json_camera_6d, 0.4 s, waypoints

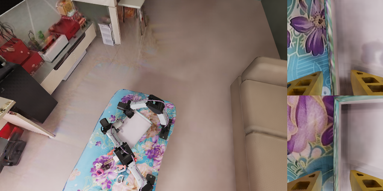R -143 181 1360, -12 38 92, 75 64 -17, 32. L -253 299 1288, 11 15 98, 75 64 -18, 33. Camera 1269, 0 -54 -84
{"right": {"position": [-0.143, 0.181, 1.360], "rotation": [0.652, -0.664, 0.366, 0.748, 0.642, -0.170], "gripper": 0.032}, "left": {"position": [-0.253, 0.299, 1.288], "rotation": [0.657, -0.753, 0.039, 0.746, 0.641, -0.181], "gripper": 0.033}}

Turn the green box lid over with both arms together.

{"right": {"position": [-0.145, 0.184, 1.357], "rotation": [0.646, -0.663, 0.377, 0.754, 0.630, -0.185], "gripper": 0.032}, "left": {"position": [-0.255, 0.295, 1.286], "rotation": [0.648, -0.757, 0.081, 0.755, 0.625, -0.197], "gripper": 0.033}}
